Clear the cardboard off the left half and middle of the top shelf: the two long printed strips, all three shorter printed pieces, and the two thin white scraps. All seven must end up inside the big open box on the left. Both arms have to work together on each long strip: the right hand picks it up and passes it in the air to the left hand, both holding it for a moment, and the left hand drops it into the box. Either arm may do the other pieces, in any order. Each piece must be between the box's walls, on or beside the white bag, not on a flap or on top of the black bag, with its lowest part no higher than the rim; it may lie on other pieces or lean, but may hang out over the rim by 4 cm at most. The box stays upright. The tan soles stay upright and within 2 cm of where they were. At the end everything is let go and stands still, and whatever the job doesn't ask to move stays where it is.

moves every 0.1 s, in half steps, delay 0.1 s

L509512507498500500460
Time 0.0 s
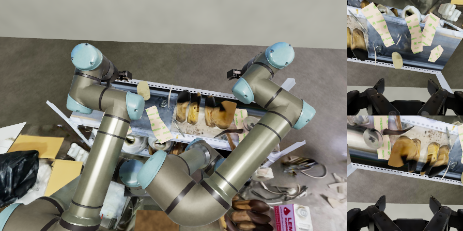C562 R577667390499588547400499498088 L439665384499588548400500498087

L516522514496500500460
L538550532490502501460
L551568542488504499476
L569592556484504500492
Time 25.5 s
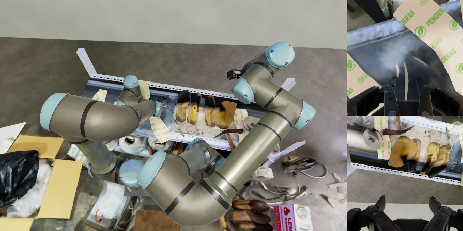C562 R577667390499588547400499498088 L448766397500600499410501544043

L500500500500500500460
L500500500500500500460
L500500500500500500475
L500500500500500500492
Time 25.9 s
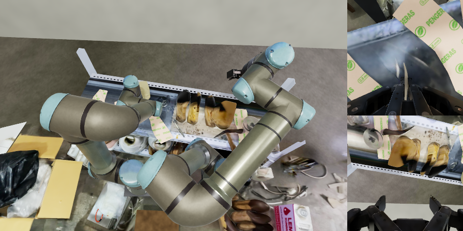C562 R577667390499588547400499498088 L448766397500600499410501544007

L500500500500500500492
L500500500500500500492
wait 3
L500482500
L500462500
L494420499
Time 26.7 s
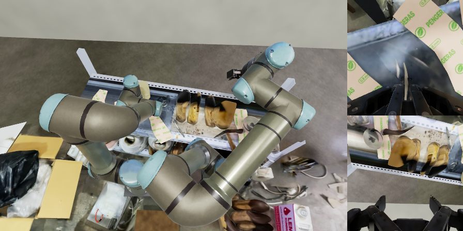C562 R577667390499588547400499498088 L448763397500600499410501544007

L485394496
L442396473502496500492
L403418451502492500492
L371454431500490500492
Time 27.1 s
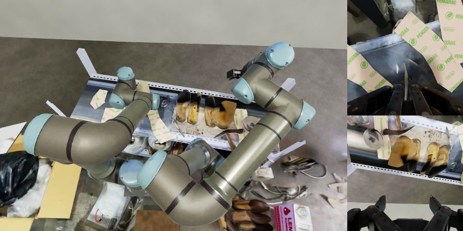C562 R577667390499588547400499498088 L440746393500600500409500542007

L364476428500492500492
L360492424500492500492
L360490424500490500492
L362492424500490500492
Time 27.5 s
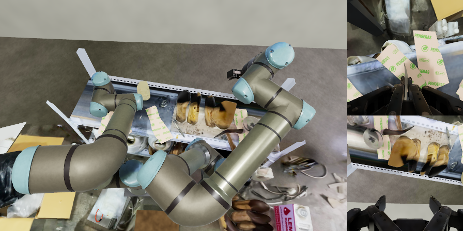C562 R577667390499588547400499498088 L415742379500600500407501537007

L360492424500490500492
L360500426500492500492
L358506426500490500492
L360522428500490500492
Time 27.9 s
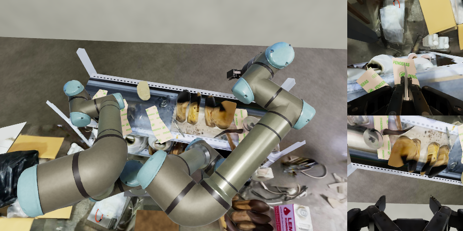C562 R577667390499588547400499498088 L389742365501600499405501531007

L361528430500490500492
L363542434500490500492
L363548436500490500492
L366562438500490500492
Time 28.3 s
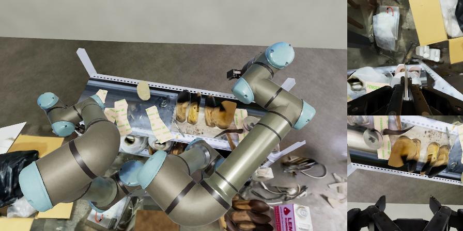C562 R577667390499588547400499498088 L364749353501600500403501525007

L368570441500492500492
L372580443500490500492
L377584446500490500492
L379588446500490500492
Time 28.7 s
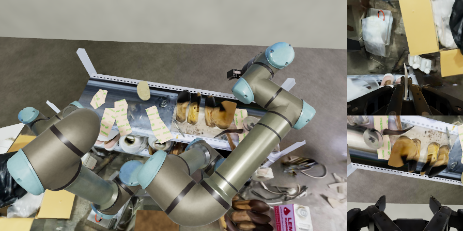C562 R577667390499588547400499498088 L340763342501600500402501519007

L379590446500492500492
L379590446500492500492
L379590446500490500492
L379590446500490500492
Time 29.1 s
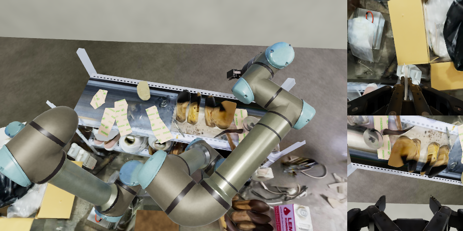C562 R577667390499588547400499498088 L318779333501600500401501514007

L379590446500490500492
L378590444500492500492
L378592444500490500492
L383594446500490500492
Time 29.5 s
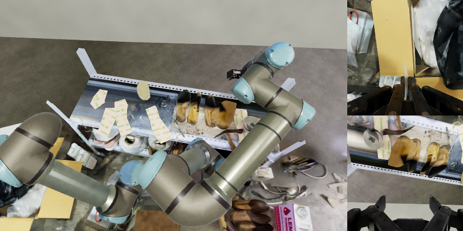C562 R577667390499588547400499498088 L296795323500600500400500508007

L385598447500490500492
L402612453500494500492
L417628460500494500492
L450646474
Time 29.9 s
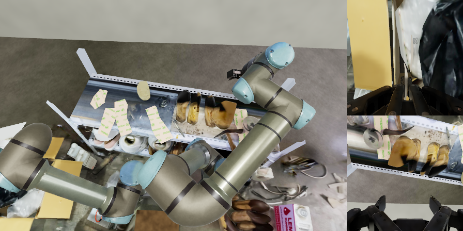C562 R577667390499588547400499498088 L277815315500600500400500503007

L472652483
L493638493
L497620494
L500584496
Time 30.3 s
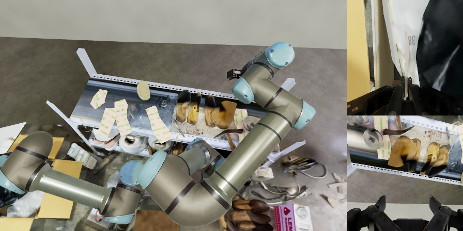C562 R577667390499588547400499498088 L273839314500600500400500502007

L500562496
L500530496
L502514498
L502502498
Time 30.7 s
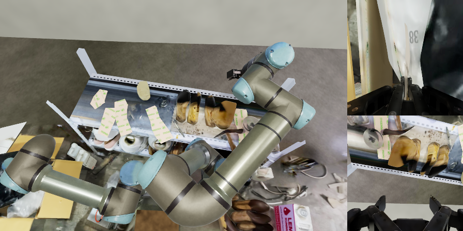C562 R577667390499588547400499498088 L273847313500600500400500502007

L500502498
L498502498
hold
L502502498
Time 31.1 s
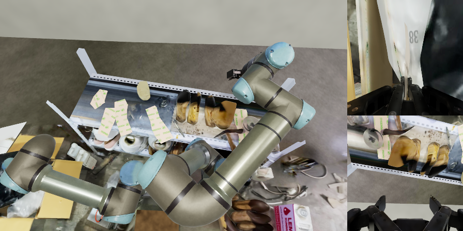C562 R577667390499588547400499498088 L273847313500600500400500502007

hold
L502502498
hold
hold
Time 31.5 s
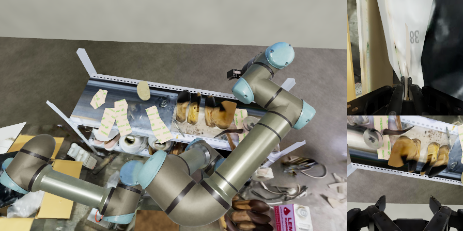C562 R577667390499588547400499498088 L274847313500600500400500502007

L500502498500500500540
L500502498500500500540
L500482498500500500540
L500464498500500500540
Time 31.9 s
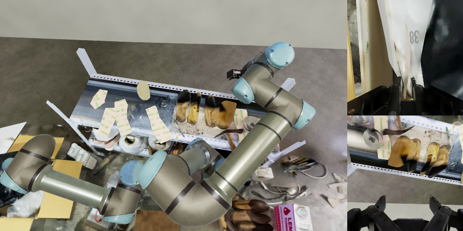C562 R577667390499588547400499498088 L274847313500600500400500502034

L500420498500500500533
L498388498500500500520
L504356502500498500507
L511346505
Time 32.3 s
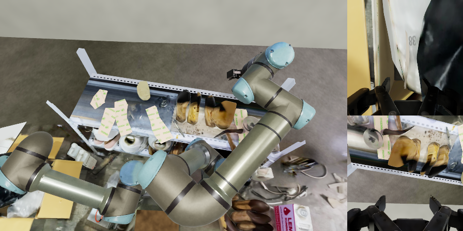C562 R577667390499588547400499498088 L274829313501600500400501502067

L543354519500494500500
L569364534500494500500
L598386547500490500500
L609398551500488502500
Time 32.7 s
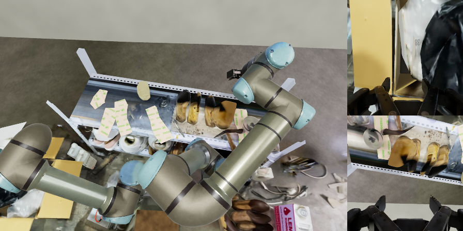C562 R577667390499588547400499498088 L285804318501600500400501497067

L619410554500486502500
L619408554500488502500
L617408554500488500500
L620408556500488500500
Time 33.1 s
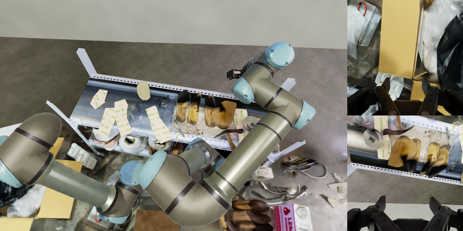C562 R577667390499588547400499498088 L307787327500600500401500489067

L619410554500486500500
L619410554500488500500
L619410554500488500500
L621410554500488500500
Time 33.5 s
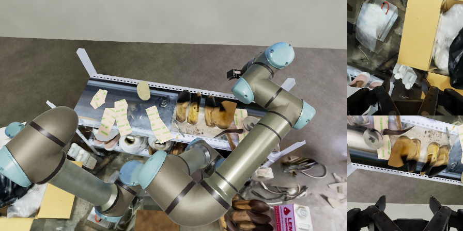C562 R577667390499588547400499498088 L329771337501600500402500481067

L621412554500486500500
L620412556500486500500
L617416566500486500500
L614418577500486500500
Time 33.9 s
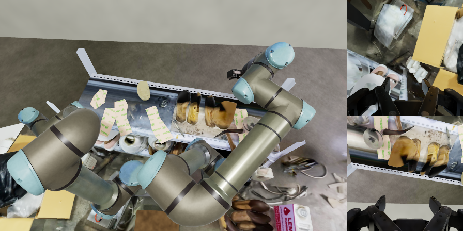C562 R577667390499588547400499498088 L351755347500600499404500472067

L604430596500486500500
L594438610500486500500
L574456630500484500500
L561464642502484500500
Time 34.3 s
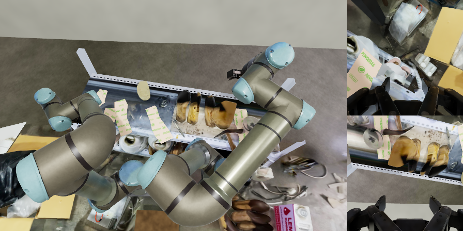C562 R577667390499588547400499498088 L369743367500600499407500463067

L541484652500486500500
L529494656500488500500
L517504659500486500500
L515506657500486500500
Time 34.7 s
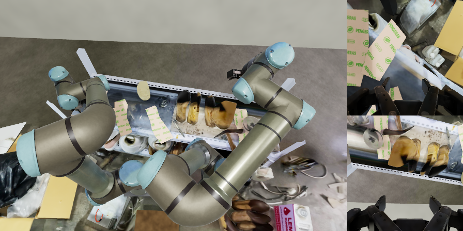C562 R577667390499588547400499498088 L375741395500600500411500455067

L512522652500488500500
L512536646500488500500
L508566602500492500500
L505584562
